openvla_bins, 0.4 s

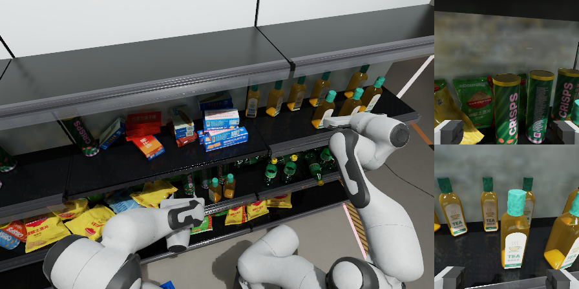R 502 -106 953, -11 -28 95, 99 -9 9, 66. L -160 243 1124, -4 -54 84, 100 -3 2, 77. Camera 1248, -1 -66 -75

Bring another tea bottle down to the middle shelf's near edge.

130 119 126 128 130 130 217 128 129 128 128 128 128 255
